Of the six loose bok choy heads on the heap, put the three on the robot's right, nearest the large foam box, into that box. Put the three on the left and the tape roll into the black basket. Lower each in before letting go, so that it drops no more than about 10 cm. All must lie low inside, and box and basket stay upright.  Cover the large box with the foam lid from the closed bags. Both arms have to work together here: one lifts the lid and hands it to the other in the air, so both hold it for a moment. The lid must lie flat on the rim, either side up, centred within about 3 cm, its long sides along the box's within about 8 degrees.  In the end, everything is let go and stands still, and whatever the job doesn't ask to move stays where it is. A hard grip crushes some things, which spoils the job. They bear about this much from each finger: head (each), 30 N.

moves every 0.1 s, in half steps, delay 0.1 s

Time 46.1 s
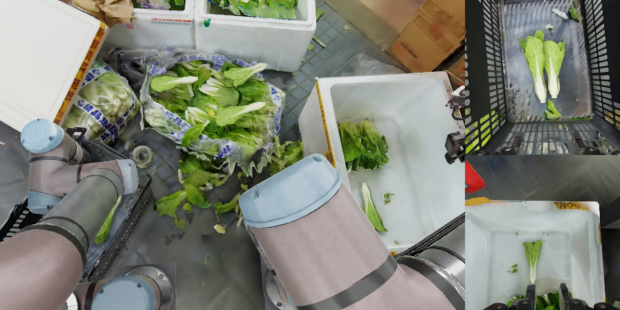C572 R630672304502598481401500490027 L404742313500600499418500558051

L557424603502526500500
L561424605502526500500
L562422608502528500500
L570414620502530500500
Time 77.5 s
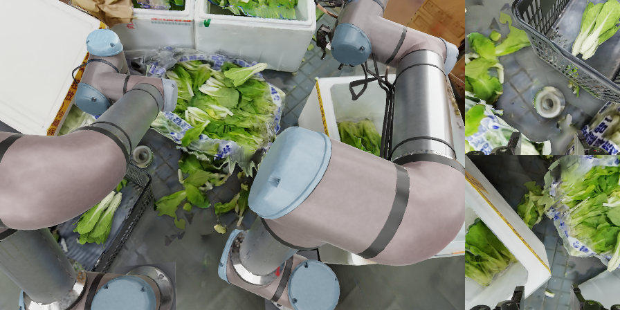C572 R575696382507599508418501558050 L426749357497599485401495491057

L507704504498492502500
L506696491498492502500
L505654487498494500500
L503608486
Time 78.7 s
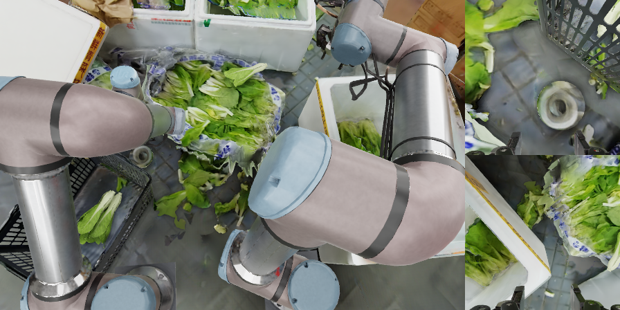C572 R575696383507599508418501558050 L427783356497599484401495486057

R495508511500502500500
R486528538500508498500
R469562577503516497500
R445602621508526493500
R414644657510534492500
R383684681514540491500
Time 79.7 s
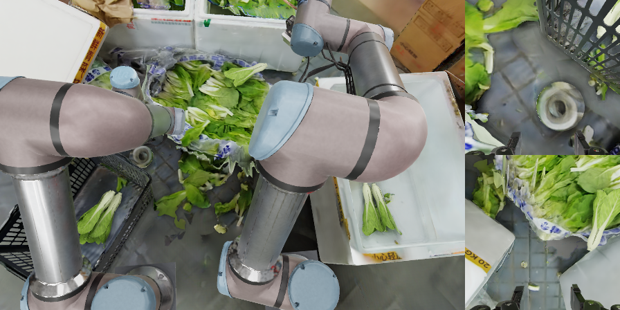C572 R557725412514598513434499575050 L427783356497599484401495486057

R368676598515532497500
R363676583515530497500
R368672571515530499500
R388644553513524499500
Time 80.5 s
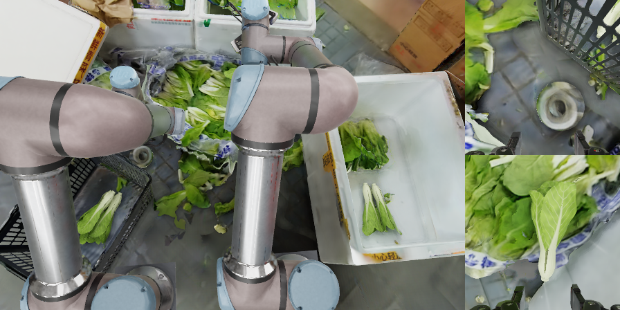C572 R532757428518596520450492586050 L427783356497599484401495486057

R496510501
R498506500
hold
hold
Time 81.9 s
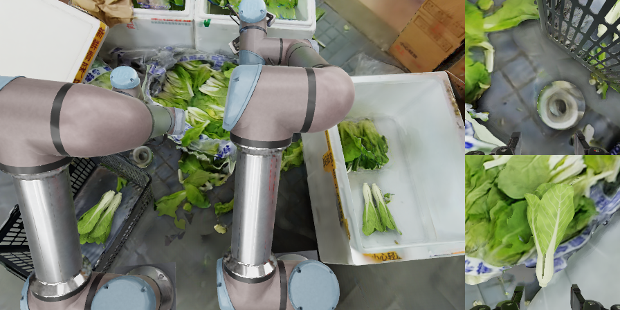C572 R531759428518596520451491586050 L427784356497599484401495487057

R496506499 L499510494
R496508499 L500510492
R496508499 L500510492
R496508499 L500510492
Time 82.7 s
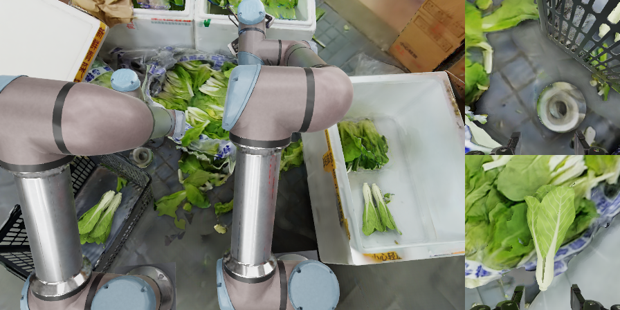C572 R530760428518596520450491586050 L427785356497599484401495487057

R498508502 L501512494
R498506502 L501512494
R498506502 L500512492
R498506502 L500510492
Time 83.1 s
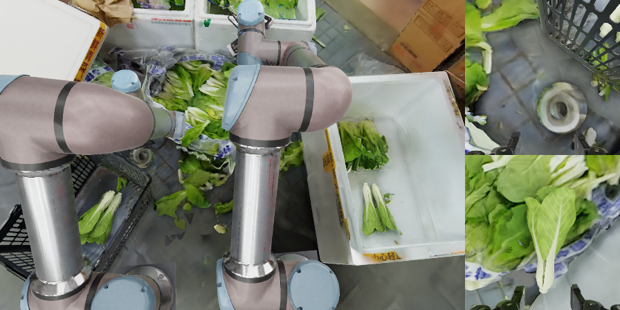C572 R530761428518596520450491586050 L427786355497599484401495487057

R496506501 L500510492
R496506501 L499510494
R496506501 L499510494
R496506501 L499510494
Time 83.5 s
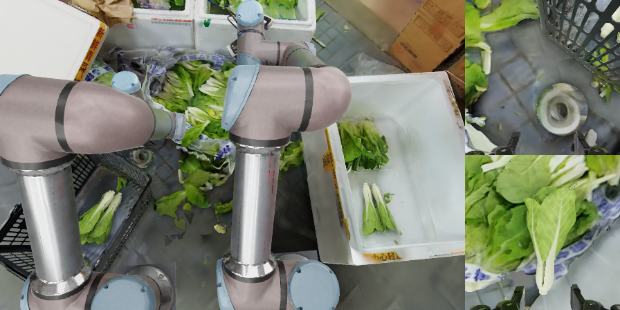C572 R529762428518596520450491586050 L427787355497599484401495487057

R498506502 L499510494
R498504502 L499510494
R498504502500502498500 L502510492
R498504502 L502510492
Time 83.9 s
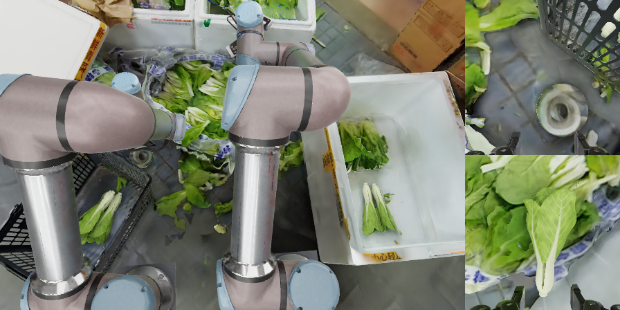C572 R529763427518596520450491586050 L427788354497599484401495487057

R496504501 L502510492
R496506501 L499510494
R496506501 L499510494
R498506502 L499510494
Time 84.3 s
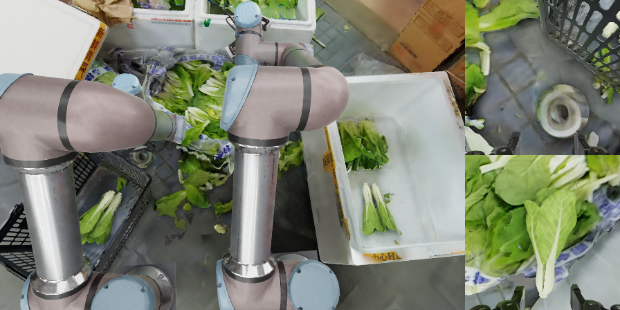C572 R529764427519596520451492587050 L427789354497599484401495487057

R498506502 L499510494
R498504502 L499510494
R498504502 L499510494
R498504502 L499510494
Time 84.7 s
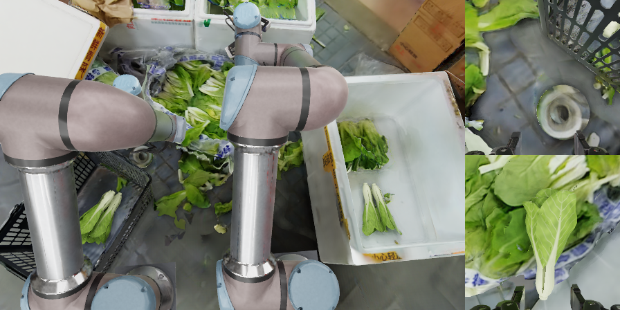C572 R528764427519596520451492587050 L427790354497599484401495487057

R498506502 L500510492
R498506502 L500510492
R498506502 L500510492
R498506502 L501510494
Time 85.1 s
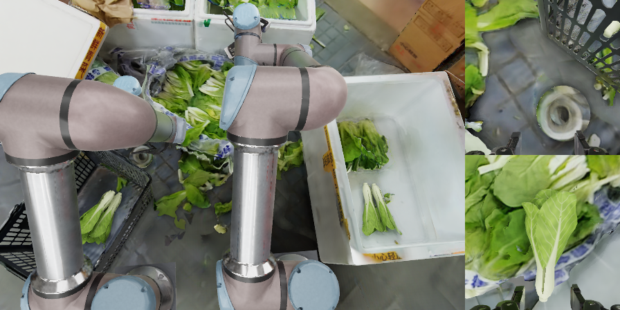C572 R528765427519596520451492587050 L427791353497599484401495487057

R498506502 L501510494
R498506502 L501510494
R498506502 L499510494
R498504502 L499510494
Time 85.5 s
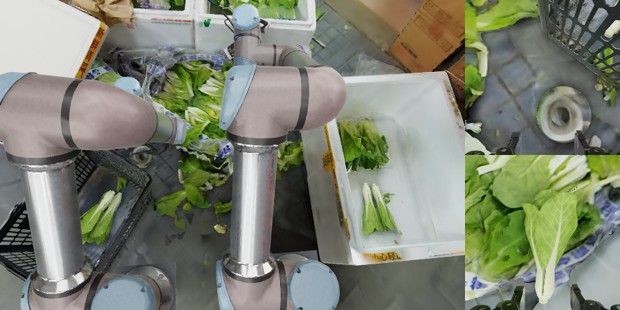C572 R528766427519596520451492587050 L427792353497599484401495487057

R498504502500502500500 L499510494
R498504500 L499512494
R498506500 L499512494
R498506500 L499512494
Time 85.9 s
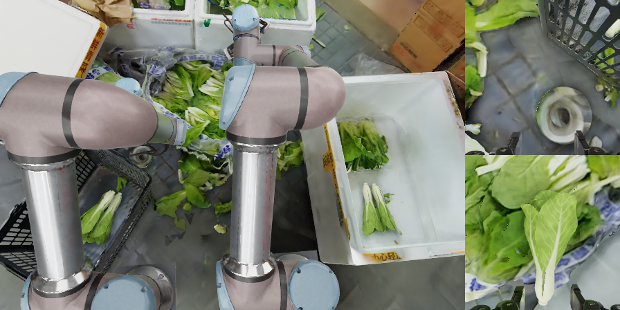C572 R528767427519596520452492587050 L427793353497599484401495487057

R498506500 L499510494
R498506502 L499510494
R500506502 L500510492
R500506502 L502510492
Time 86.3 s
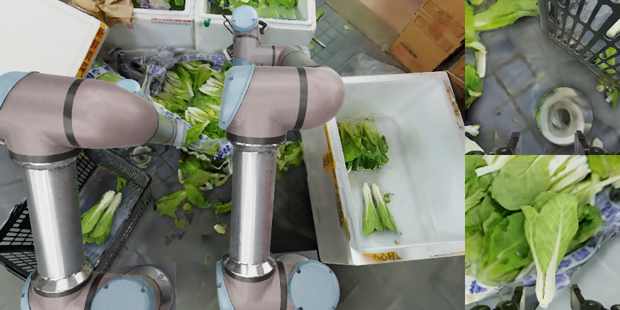C572 R527767427519596520452492587050 L427794352497599484401495487057

R500506502 L502510492
R498506502 L501510494
R498504502 L501510494
R498504502 L499510494
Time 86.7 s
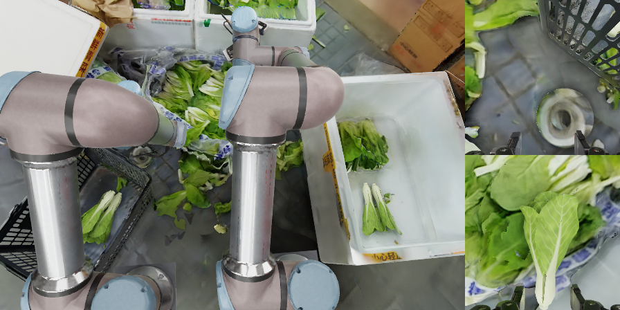C572 R527768427519596520452492587050 L427795352497599484401495487057

R498504502 L499510494
R498504502 L499510494
R498504502 L499510494
R500506500 L499510494
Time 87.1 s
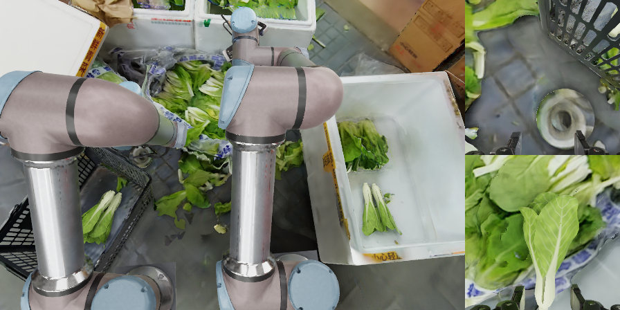C572 R527769427519596520452492587050 L427796351497599484401495487057

R500506500 L499510494
R500506500 L499510494
R498506500 L500510492
R498506500 L500510492
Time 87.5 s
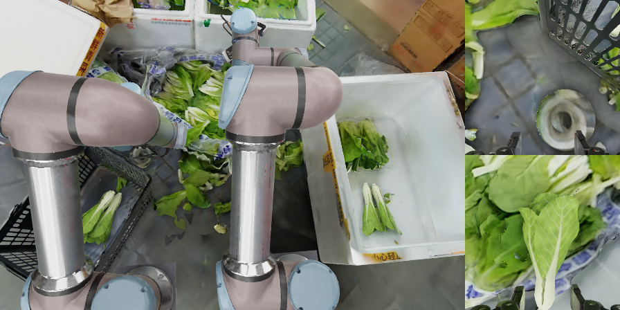C572 R527770427519596520452492587050 L427796351497599484401495487057

R498506500 L500510492
R498506500500502500500 L501510494
R498504502 L501510494
R500504502 L501510494
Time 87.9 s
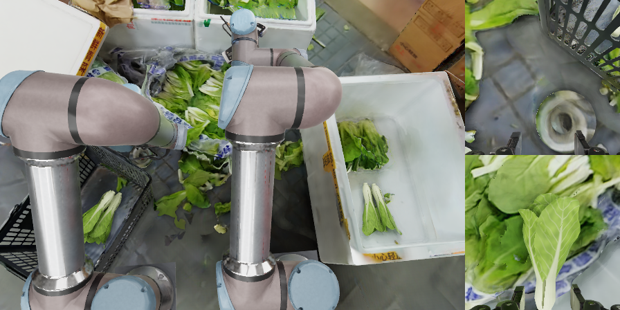C572 R526771427519596519452492587050 L427797351497599484401495487057

R500504502 L501510494
R500504502 L499510494
R500506500 L499512494
R500506502 L499512494
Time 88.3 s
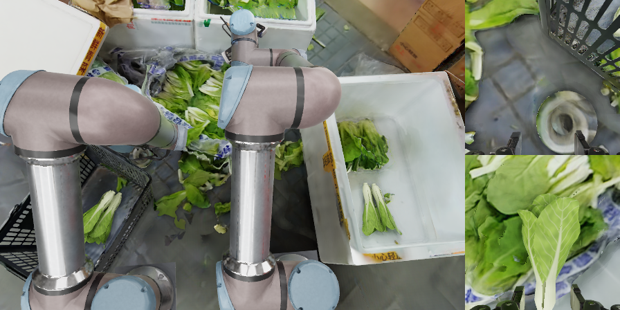C572 R526772427519596519453492588050 L427798350497599484401495487057

R500506502 L499512494
R502506502 L499510494
R502504502 L499510494
R502504502 L499510494
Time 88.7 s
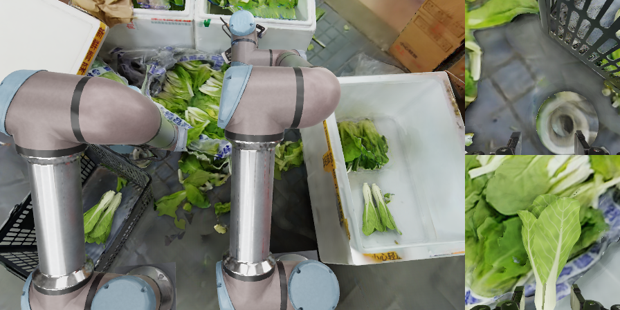C572 R526772427519596519453492588050 L427799350497599484401495487057

R502504502 L499510494
R502504502 L499510494
R502506502 L499510494
R500506502 L499510494
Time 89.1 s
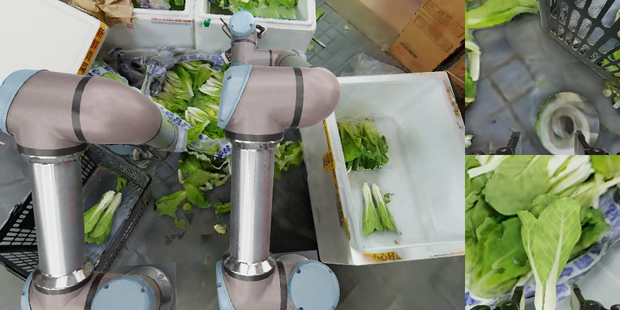C572 R526773427519596519453492588050 L427800350497599484401495487057

R500506502 L499510494
R500506502 L499510494
R502504502 L501510494
R502504502 L501510494
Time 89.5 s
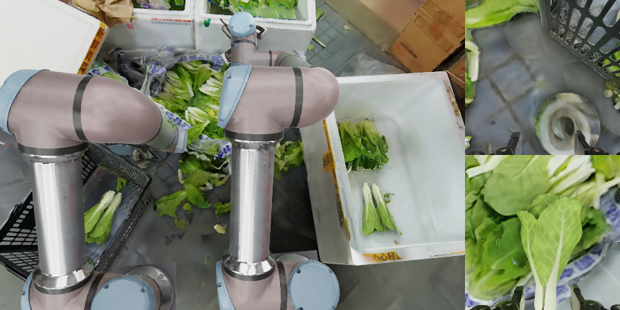C572 R526774427519596519453492588050 L427801349497599484401495487057

R502504502 L501512494
R502506502 L501512494
R502506502500502500500 L499512494
R502506502 L499510494
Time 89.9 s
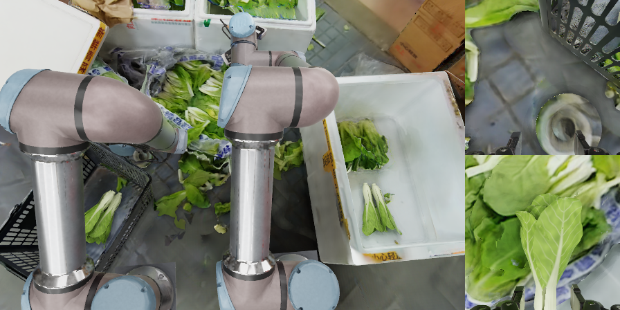C572 R526775428519596519453492588050 L427802349497599484401495487057

R502506502 L499510496
R500504500 L499510496
R500506500 L499510494
R500504500 L499510496
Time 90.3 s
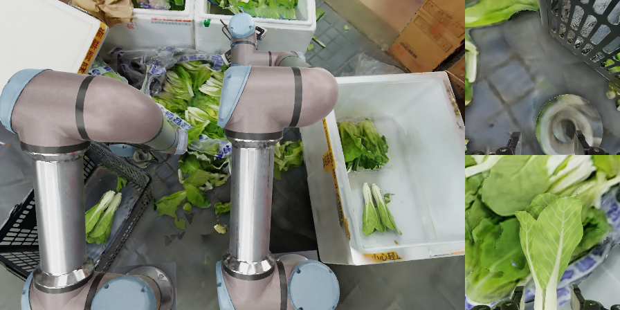C572 R526776428519596519453492588050 L427803349497599484401495487057

R500506502 L499510496
R500506502 L499510496
R502506502 L499510496
R502504502 L499510496
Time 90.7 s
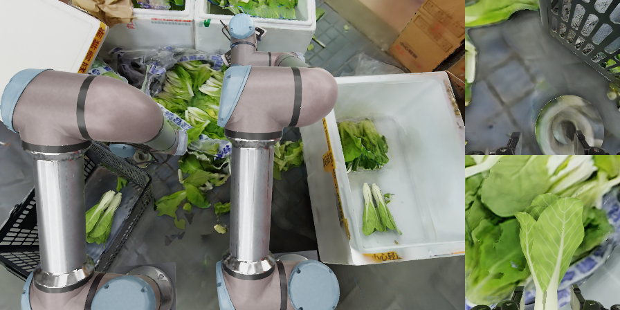C572 R526777428519596519453492588050 L427804348497599484401495487057

R502504502 L501510496
R502504502 L501510496
R502504502 L501510496
R502504502 L501510496
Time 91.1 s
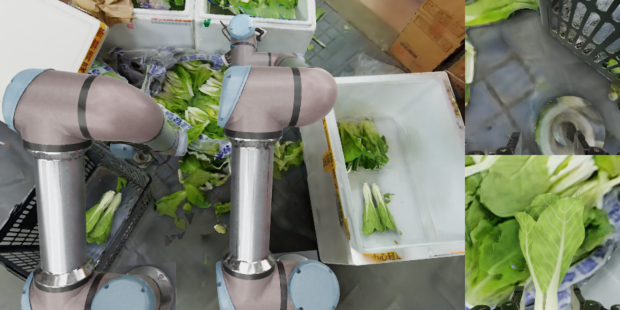C572 R526777428519596519453492588050 L427805348497599484401495487057

R502506502 L501510496
R502506502 L499510496
R502506502 L499510496
R502506502 L499510496
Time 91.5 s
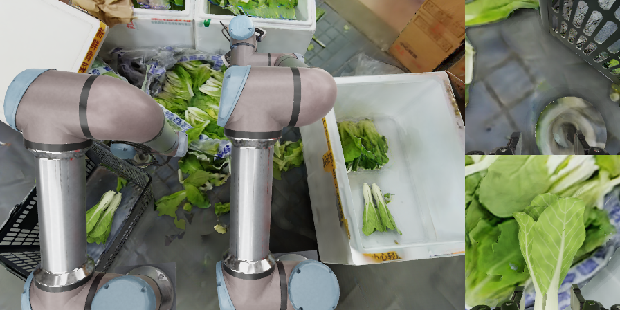C572 R526778428519596519453492588050 L427806348497599484401495487057

R502504502 L499510496
R502504502 L498510498
R502504502 L498510498
R503504503500502500500 L498510498
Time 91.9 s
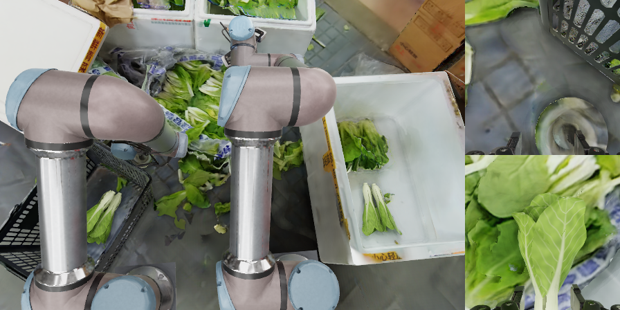C572 R526779428519596519453492588050 L427807348497599484401495487057

R503506503 L499510496
R503506503 L499510496
R503506503 L499510496
R503506503 L499510496
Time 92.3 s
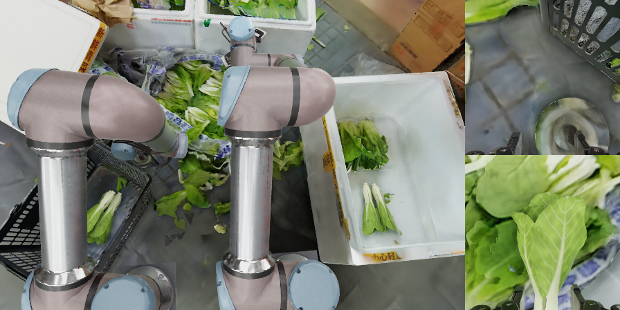C572 R526780428519596519454492588050 L427808348497599484401495487057

R503504503 L499510496
R503504503 L500510498
R503504503 L500510498
R503504503 L500510498
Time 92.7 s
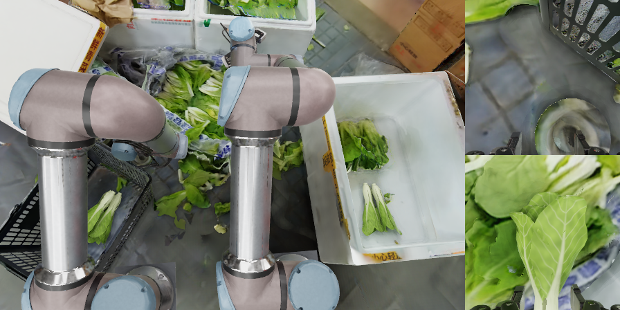C572 R526781428519596519454492588050 L427809347497599484401495487057

R503506503 L499510496
R503506503 L499510496
R503506503 L499510496
R503506503 L499510496
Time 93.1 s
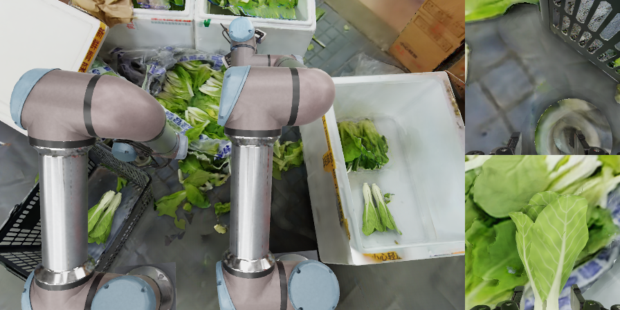C572 R526782428519596519454492588050 L427810347497599484401495487057

R503504503 L499510496
R503504503 L498510498
R503504503 L498510498
R503504503 L498510498
